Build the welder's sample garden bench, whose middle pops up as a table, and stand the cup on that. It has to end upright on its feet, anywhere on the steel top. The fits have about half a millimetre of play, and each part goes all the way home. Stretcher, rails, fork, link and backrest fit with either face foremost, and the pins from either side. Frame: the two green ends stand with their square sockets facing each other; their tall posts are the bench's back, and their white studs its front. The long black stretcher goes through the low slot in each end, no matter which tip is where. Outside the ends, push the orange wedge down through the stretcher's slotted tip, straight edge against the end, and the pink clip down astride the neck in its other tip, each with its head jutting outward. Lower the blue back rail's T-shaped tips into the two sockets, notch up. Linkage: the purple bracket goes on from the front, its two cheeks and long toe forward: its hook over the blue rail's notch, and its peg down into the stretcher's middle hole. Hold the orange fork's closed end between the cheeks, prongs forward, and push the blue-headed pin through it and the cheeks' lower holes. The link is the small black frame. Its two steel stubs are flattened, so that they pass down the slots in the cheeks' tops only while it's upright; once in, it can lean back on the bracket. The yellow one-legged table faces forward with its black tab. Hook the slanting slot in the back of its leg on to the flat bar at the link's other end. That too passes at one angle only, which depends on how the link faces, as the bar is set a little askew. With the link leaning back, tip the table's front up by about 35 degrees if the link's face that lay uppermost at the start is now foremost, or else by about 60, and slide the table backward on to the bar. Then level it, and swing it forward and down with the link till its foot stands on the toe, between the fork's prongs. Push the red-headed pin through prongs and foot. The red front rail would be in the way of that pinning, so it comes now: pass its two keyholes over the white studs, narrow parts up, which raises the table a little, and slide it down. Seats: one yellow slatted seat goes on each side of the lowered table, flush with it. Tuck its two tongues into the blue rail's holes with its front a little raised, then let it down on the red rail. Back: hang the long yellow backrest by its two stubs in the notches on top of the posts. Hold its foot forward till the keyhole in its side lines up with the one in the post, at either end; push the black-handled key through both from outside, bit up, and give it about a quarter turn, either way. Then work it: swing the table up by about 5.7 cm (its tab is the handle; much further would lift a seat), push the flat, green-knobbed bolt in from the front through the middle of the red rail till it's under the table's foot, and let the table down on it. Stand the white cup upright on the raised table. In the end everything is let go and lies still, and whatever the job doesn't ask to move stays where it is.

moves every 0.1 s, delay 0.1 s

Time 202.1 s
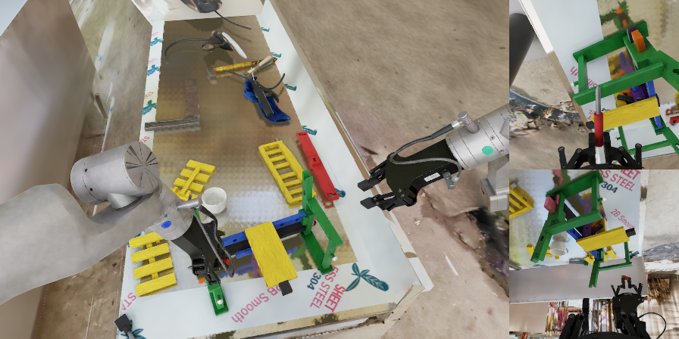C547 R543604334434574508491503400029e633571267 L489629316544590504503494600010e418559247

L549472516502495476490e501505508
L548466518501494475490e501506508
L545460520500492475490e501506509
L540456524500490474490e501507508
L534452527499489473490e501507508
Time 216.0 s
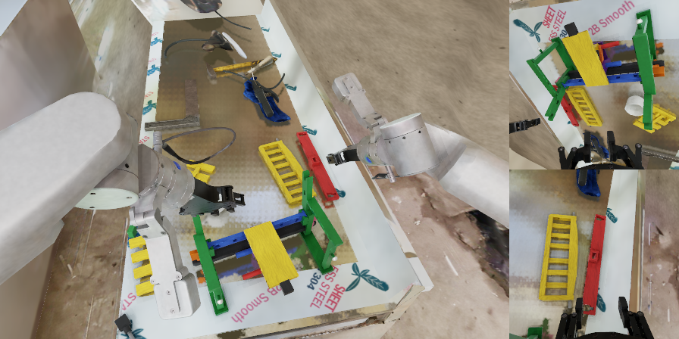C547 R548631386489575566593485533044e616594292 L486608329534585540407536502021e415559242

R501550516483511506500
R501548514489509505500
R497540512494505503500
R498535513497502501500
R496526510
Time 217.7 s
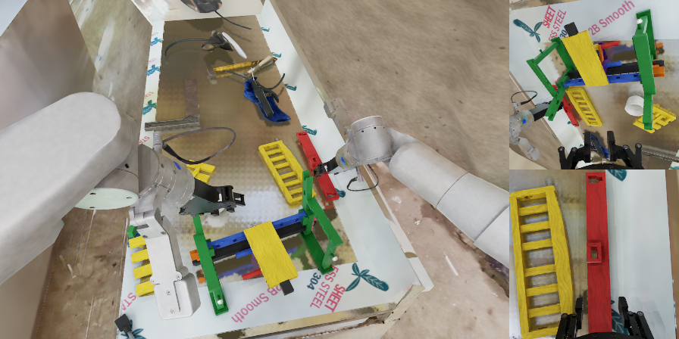C547 R547662399489587549598501521044e597601301 L486608329534585540407536502021e415559242

R499514506
R499514506
R499515506
R499510503500500499460e494498502
R500505500500500499460e498496501
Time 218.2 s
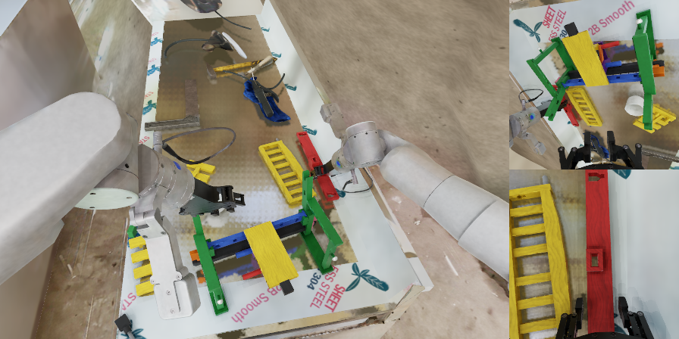C547 R547668402489587549598501520039e593603302 L486608329534585540407536502021e415559242

R500499500500500499468
R499499500500500500468
R499500500500499500468
R500497500
R501493500
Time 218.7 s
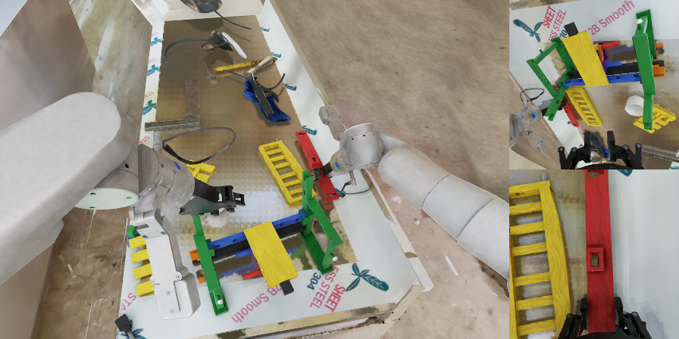C547 R546668402490587549598500521033e593602302 L486608329534585540407536502021e415559242

R500489500
R500487500
R500483501
R500481501
R500487501
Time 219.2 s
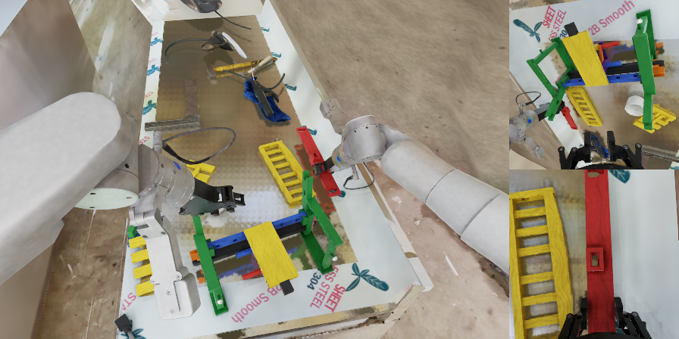C547 R547663402490587548598499521033e593599302 L486608329534585540407536502021e415559242

R500494501
hold
hold
R500491500
R501482500500500499490
R506474498505498492490
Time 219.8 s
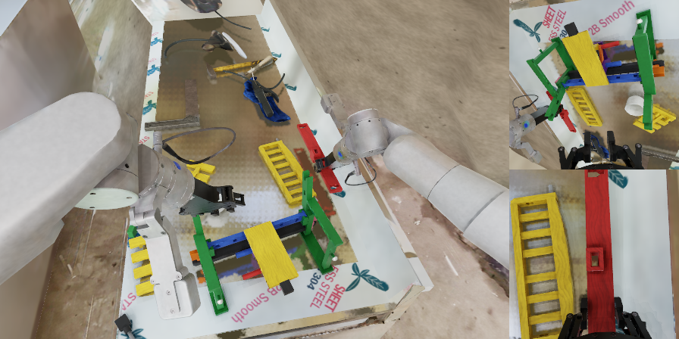C547 R547659402490587548598499521033e594597302 L486608329534585540407536502021e415559242

R510473494509496485490
R511474489513495481490
R513474488516494478490e521482491
R509477486517493480490e522484490
R507477486519493482490
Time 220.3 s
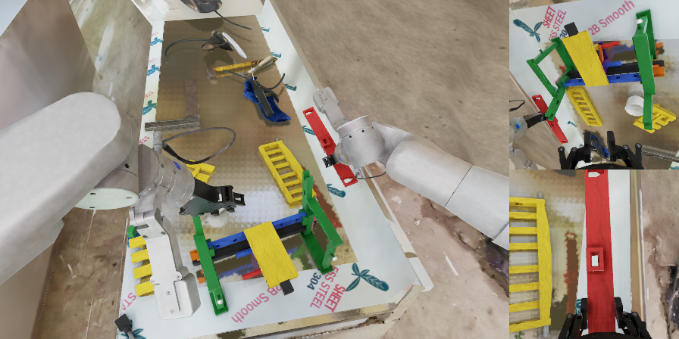C547 R552646398511574566591465524033e601591299 L486608329534585540407536502021e415559242

R505476480522493484490
R502475475524492485490
R496475466526490488490
R493475460527490490490
R490485464520491493490
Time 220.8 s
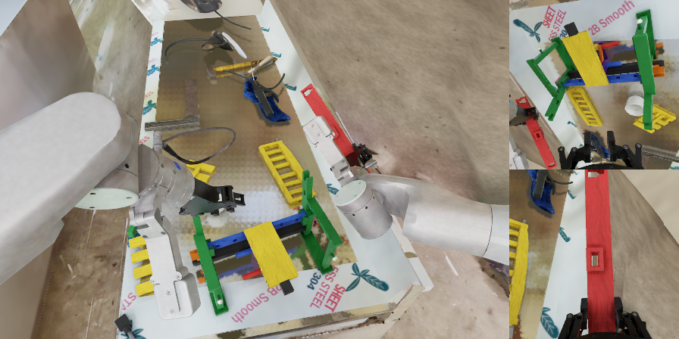C547 R553630387516532593574434510033e613591294 L486608329534585540407536502021e415559242

R487494471513492496490
R498490470516494495490
R507486465519495492490
R509500453518495492490
R502506441520491490490e528551462
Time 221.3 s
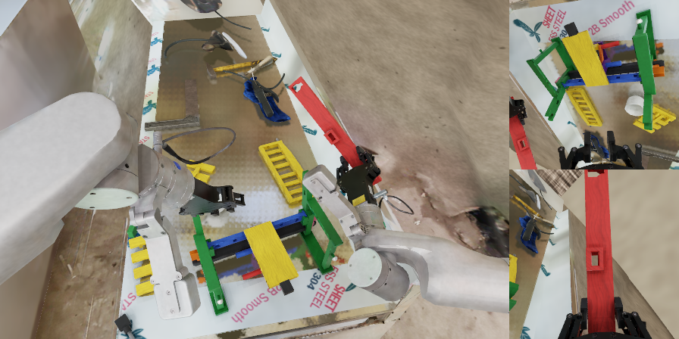C547 R550617370504493600565425493033e623605287 L486608329534585540407536502021e415559242

R493515437516487487490e527522465
R489516440513485486490
R486521444509484484490
R484525446507484483490
R484530450504484483490e518495472
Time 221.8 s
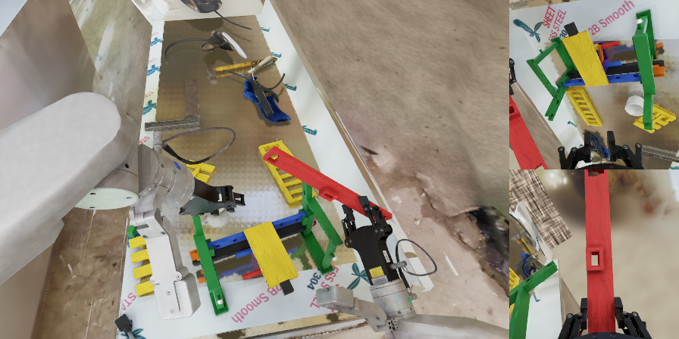C547 R544621340473467590549414483033e635615271 L486608329534585540407536502021e415559242

R484534454501484482490e517494472
R488542457498485481490
R488544459497485481490
R491541466496487483490
R493538471496489485490
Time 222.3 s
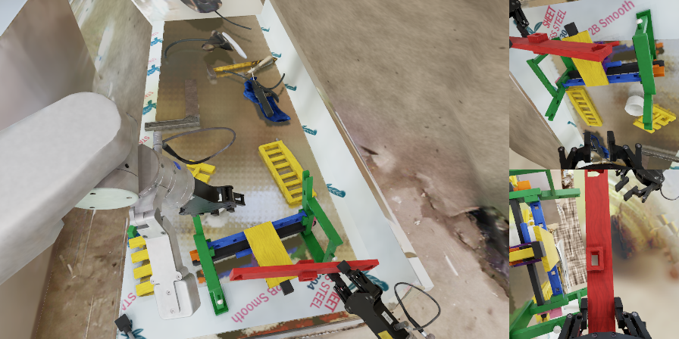C547 R535639316438480576522403492033e642610261 L486608329534585540407536502021e415559242

R494538477496490486490
R494540482495490487490
R492528501497493491490
R491516517499496494490
R490504521501498498490
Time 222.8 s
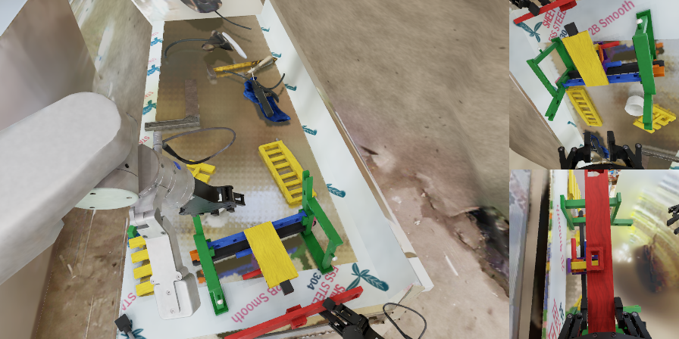C547 R531656308424499566502400502033e643608258 L486608329534585540407536502021e415559242

R492499519
R495499510
R498499503
hold
hold
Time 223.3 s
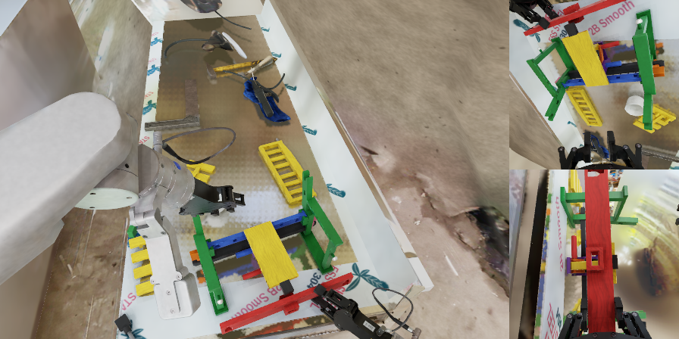C547 R528657315423500564501400501033e641609263 L486608329534585540407536502021e415559242

R499501500
R500502500
R499501504
R497501507
R496500509
R496500509
R496499509
R496499508
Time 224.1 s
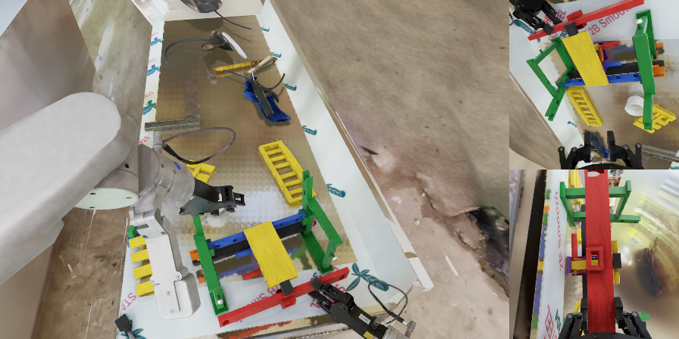C547 R527658318423500564501400501033e640610264 L486608329534585540407536502021e415559242

R496499509
R496500509
R498497505
R499494501
R500492500
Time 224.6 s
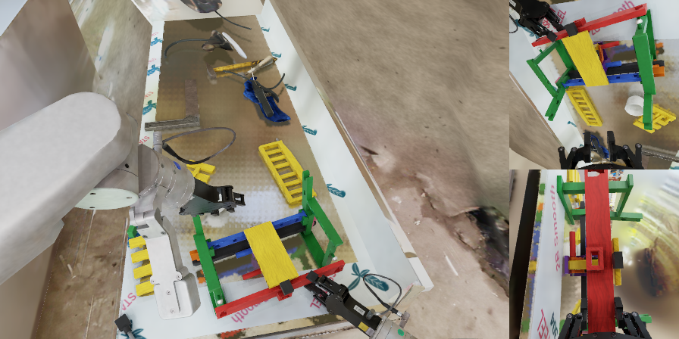C547 R526657322423500564500400501033e639610266 L486608329534585540407536502021e415559242

R500491501
R500491501
R500491500
R500494500
R500497500
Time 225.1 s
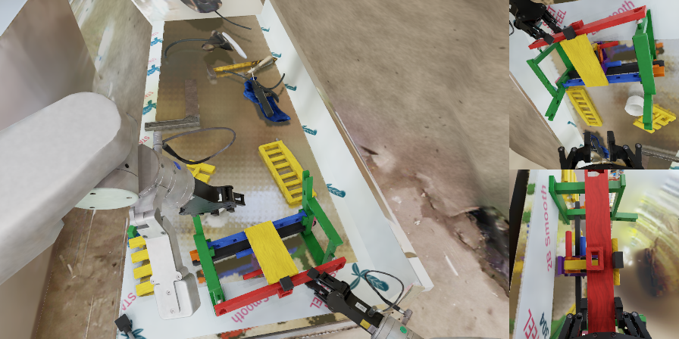C547 R526654322423501564500400501033e640609265 L486608329534585540407536502021e415559242

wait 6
R500498500
hold
R499499502
R498500504
R498500505
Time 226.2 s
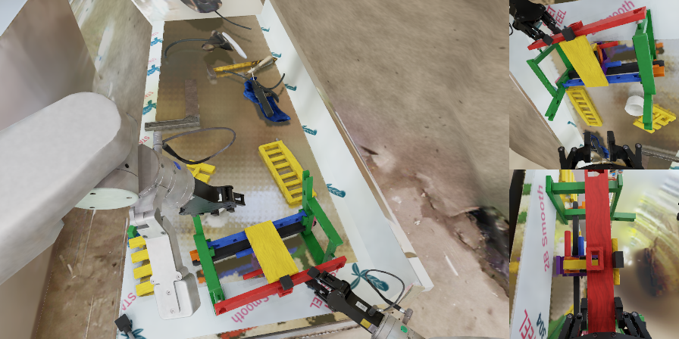C547 R526653322423500564501400501033e640609265 L486608329534585540407536502021e415559242

R498500505
R498500504
R498500504
R498500505
R498500505
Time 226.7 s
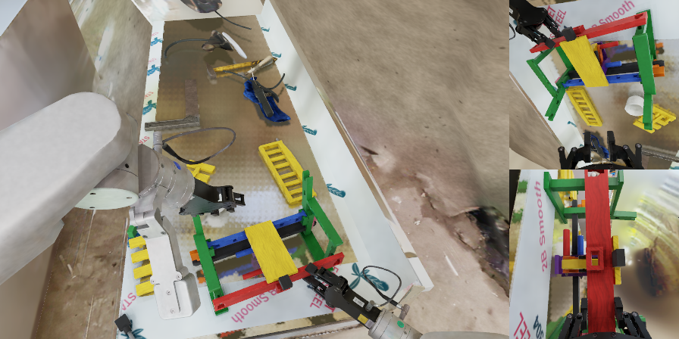C547 R525653324423500564501400501033e640609266 L486608329534585540407536502021e415559242

R498500504
R498500504
R498500505
R498500505
R499500504
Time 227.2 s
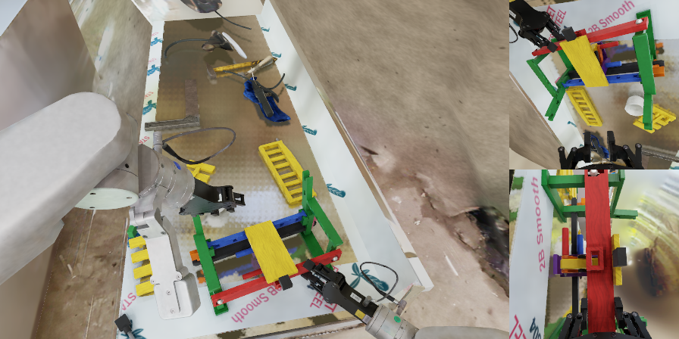C547 R524653326423500564501400501033e639609267 L486608329534585540407536502021e415559242

R499500504
R499500503
hold
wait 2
R500502501
R500504501
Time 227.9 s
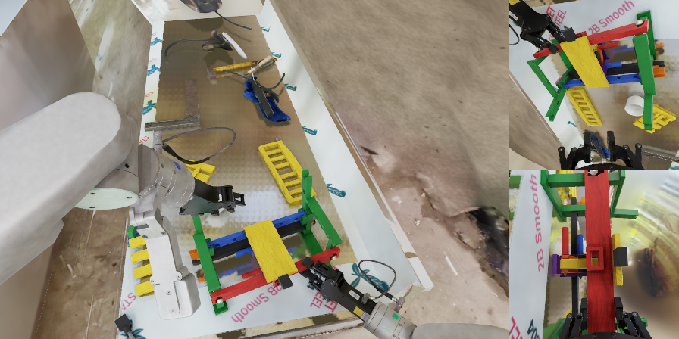C547 R524653327423500564501400501033e638610268 L486608329534585540407536502021e415559242

R500505500
R501507500
R501507499
R501507499
R500506499
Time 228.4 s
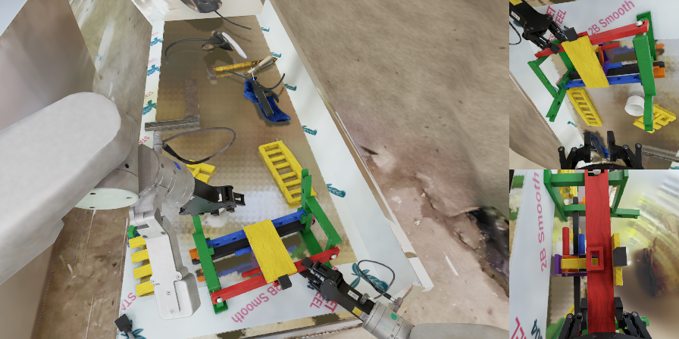C547 R523654328423499564501400500033e638610269 L486608329534585540407536502021e415559242

R500507499
R501506499
R501505499
R501504499
R501504499
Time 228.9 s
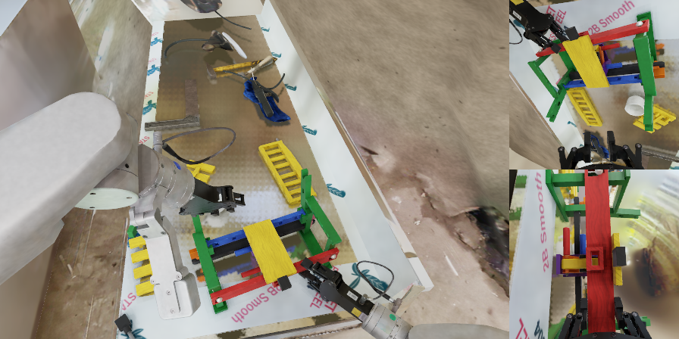C547 R523655328423499564501400500033e637611269 L486608329534585540407536502021e415559242

R501504499
R501504499
hold
hold
hold
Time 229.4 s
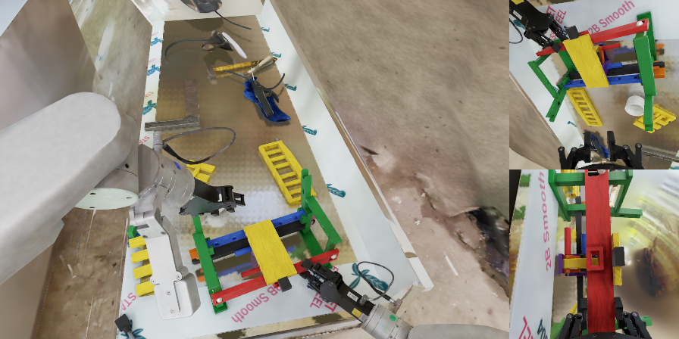C547 R524656328423499564501400500033e637611269 L486608329534585540407536502021e415559242

R500502500
R499503500
R499503500
R500503500
R500502500
R500502500
R500502500
R500502500
R500502500
R500502500
R500502500
R500502500
R500502500
R500502500
R500502500
R500501500
hold
R500501500500500500520
R500501500500500500520
R500500500500500500517
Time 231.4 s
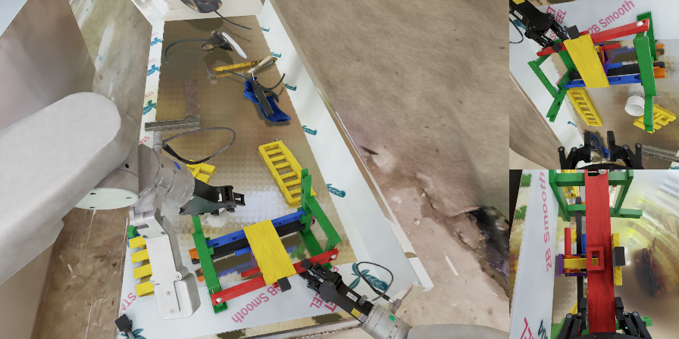C547 R523657328423500564501400500041e637611270 L486608329534585540407536502021e415559242

R499496501
R499496501
R500497500
R500497500
R507498494 L495503502501505502509
R514498489 L489505504502509503509
R509496480500496501500 L483510508503513504506
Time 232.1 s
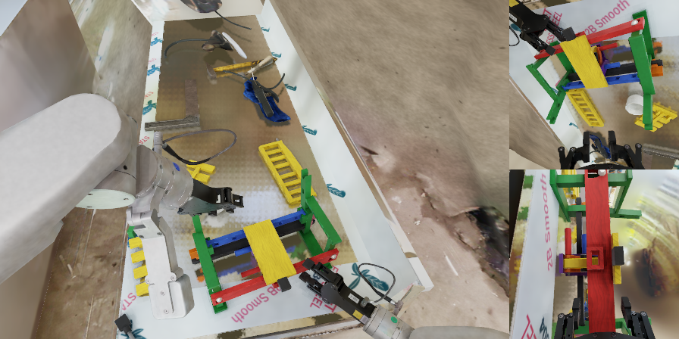C547 R525656326423499564501400500051e638611269 L485609329534585540406534507026e414560243

R500492472500492503500 L479514509504517505500
R485485470500488505500 L474521509503518506500
R473481471500485506500 L471525508502518506500
R469478472501484506500 L475525506501516505500
R471479472501485505500 L479523505501514504500
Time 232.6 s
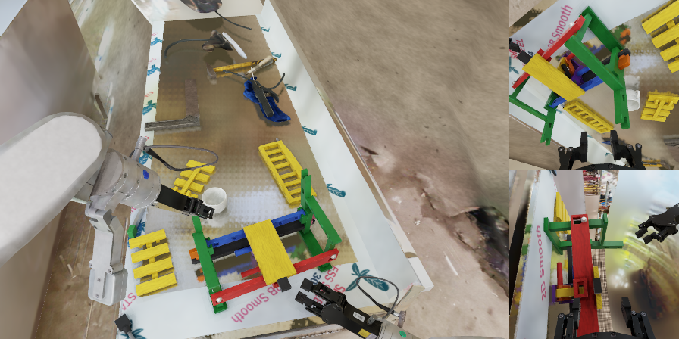C547 R519650312412493548509400501051e640609266 L473618334535587535410521539030e408571246

R470476468502483505500 L477522505502515506500
R468473462503480506500 L475523505502516506500
R470470454505476505500 L472531507503518507500
R471468448506473505500 L468539510503521508500
R478467445510471504500 L464547509503525509500e504498505
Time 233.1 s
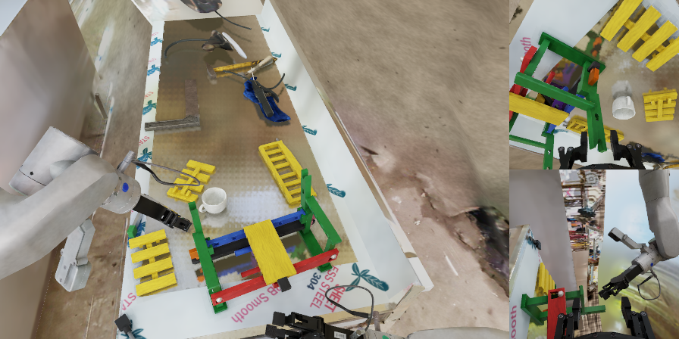C547 R505638294403484517517401502051e637609271 L463627337535588531420510560030e407574246

R483469443514469503500 L459552506502526511500e505498507
R493475450519469501500 L462546504501520510500
R500479450522469500500 L473537505502517507500
R500500500500500500500 L500500500500500500500
R500500500500500500500 L500500500500500500500
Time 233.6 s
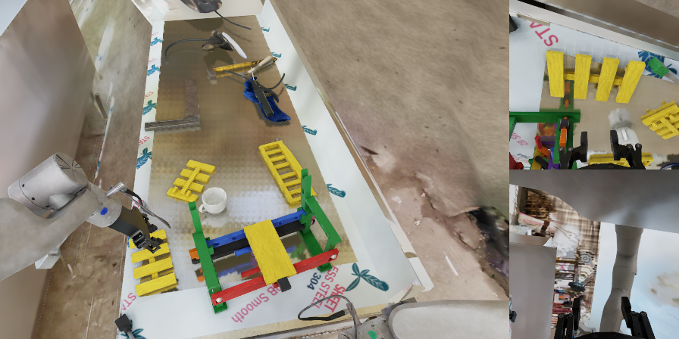C547 R499627270407484466521403488051e631605279 L447649341532592523452495587030e408576250

R506513483502492496500 L498501503503506502500
R501499492503495500500 L494508500
hold
hold
hold
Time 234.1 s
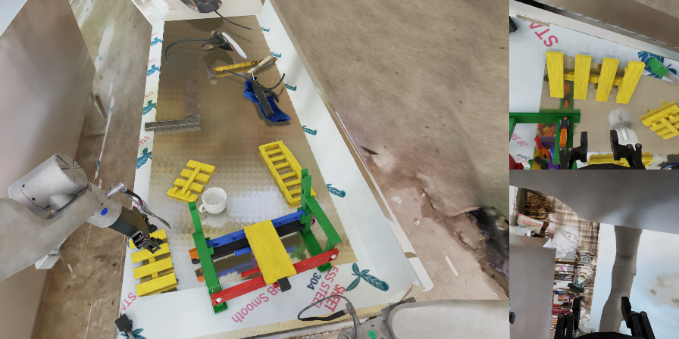C547 R499627270408484465521403488051e631604279 L447649341532592523452495587030e408576250

hold
R507497506
R514493513
R516489520507500497500
R516486523513500494500
R517484530520500492500
R519485535525499491500
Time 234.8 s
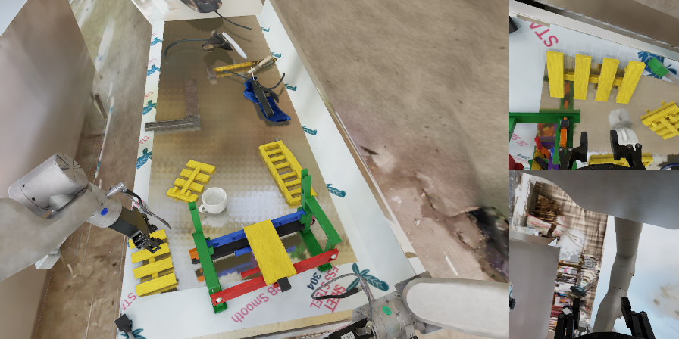C547 R505623275408490462518403482051e634600275 L447649341532592523452495587030e408576250

R519484543529499489500
R519484549531499488500
R520482552533499488500
R519480552532499488500
R518480551531499488500
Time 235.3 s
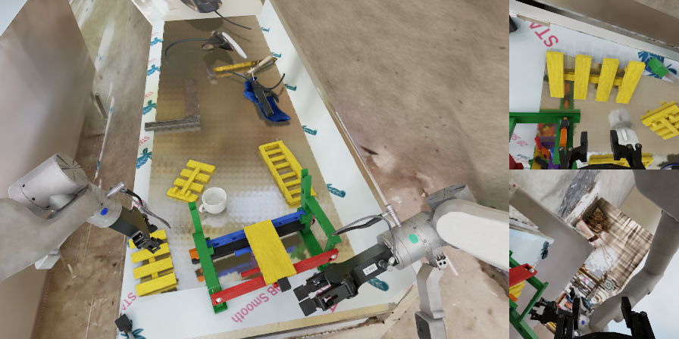C547 R515618296412530464500423436051e635591273 L447649341532592523452495587030e408576250

R518483550531498488500
R516487545529498488500
R515489542527499489500
R513492536523498491500
R511494532520498492500
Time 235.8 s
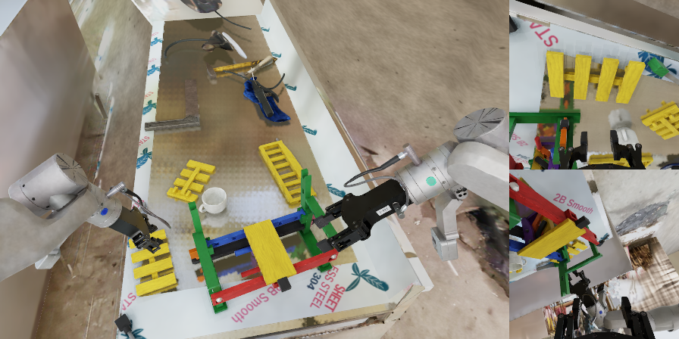C547 R525613321424563487490468406051e631582276 L447649341532592523452495587030e408576250

R510498526517499493500
R509498522514499494500
R507500517511499495500
R505501513509499496500
R503501507504500498500
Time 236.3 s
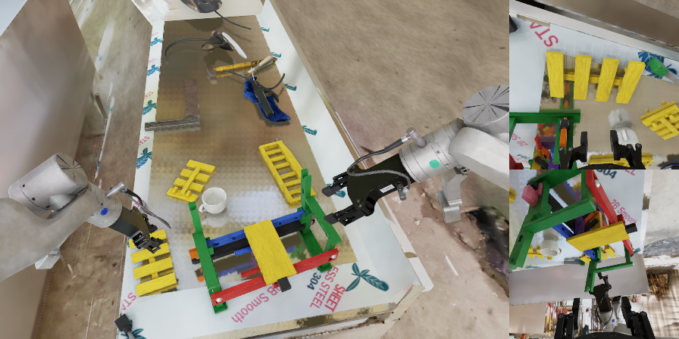C547 R530611334432573505491499400051e629577276 L447649341532592523452495587030e408576250

R501501502
hold
hold
L497507501499502504500
L493514502497505508500
L492519501496507511500
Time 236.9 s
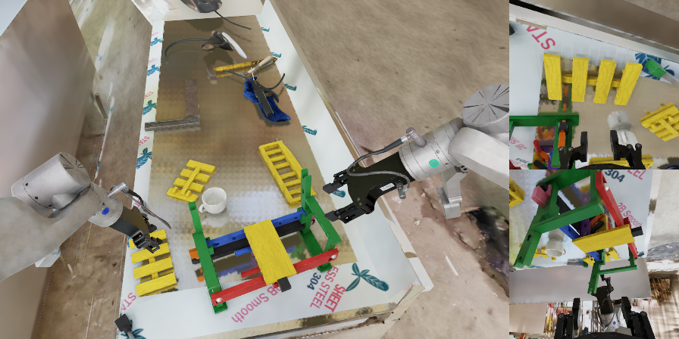C547 R531612336433574508491503400051e629577276 L446650341529593522454494588030e409575251

L491521502496507512500e511504516
L493518501497507510500e508506514
L495515501497505507500
L498508500498503504500
L499503500
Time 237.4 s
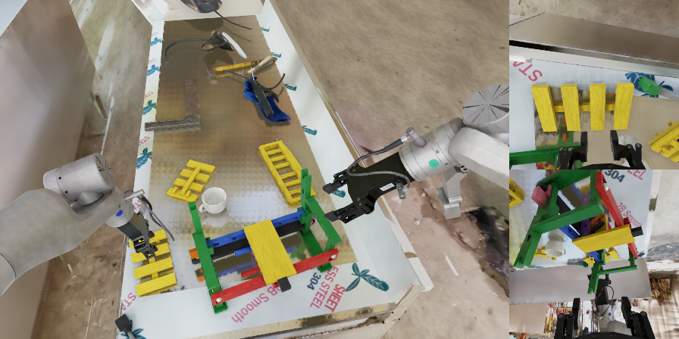C547 R531612336433574508491503400051e629577276 L442658342514598514464492593030e414576258

hold
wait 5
L501506500
L502511501
L503514502
L504514503
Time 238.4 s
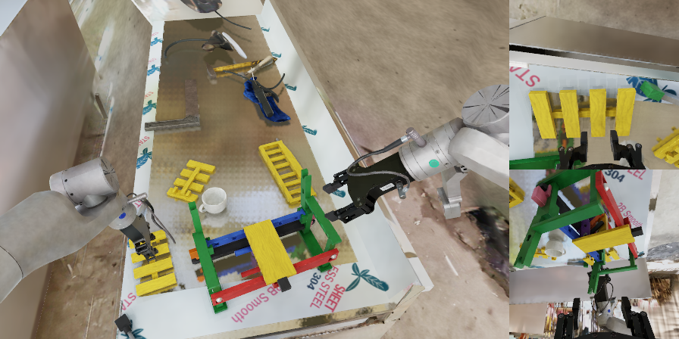C547 R531612336433574508491503400051e629577276 L442661342513598514465492593030e415577259

L503511502
L503509502
L503508502
L502509502
L502509502
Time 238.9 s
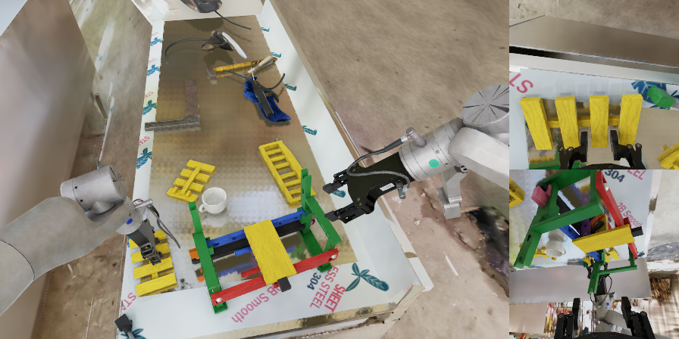C547 R531612336433574508491503400051e629577276 L443667343513598513465492593030e415579261

L502509502
L502504501500500500470
L501501501500500500470
L501499501501500499480
L501499501501500499480
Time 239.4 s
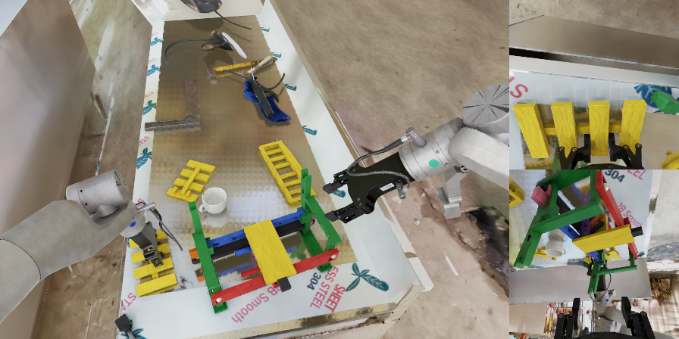C547 R531612336433574508491503400051e629577276 L443670344513598513465492593021e416581262

L501499500500500500479
L501496500
L501493500
L500489500
L500486500
